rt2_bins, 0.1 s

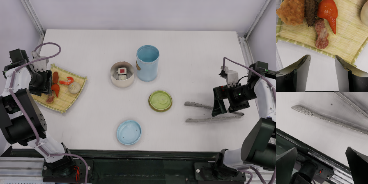R 215 -314 130, 17 40 -90, 36 -88 -32, 87. L 313 441 92, 39 1 -92, 1 -100 0, 43. Camera -175 13 945, 50 2 -87, 2 -100 0

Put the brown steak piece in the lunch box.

0 128 128 128 128 128 128 0 128 129 123 128 129 130 132
